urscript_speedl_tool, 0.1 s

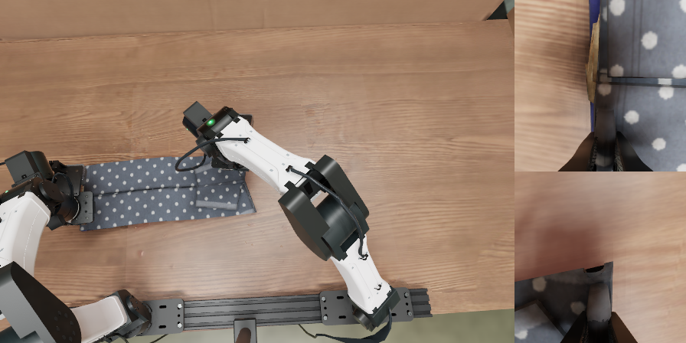R -34 794 281, 16 97 17, 98 -14 -10, 12. L -406 783 149, -15 98 12, 98 14 11, 12. Camera 828, 0 95 30, 100 0 0

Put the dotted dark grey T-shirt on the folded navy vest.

speedl(in_tool([0.001, 0.002, -0.007, 0.00, 0.00, 0.00]), a=5) # right
rq_move(255) # right
speedl(in_tool([0.004, 0.001, -0.001, 0.00, 0.01, -0.03]), a=5) # left
rq_move(255) # left
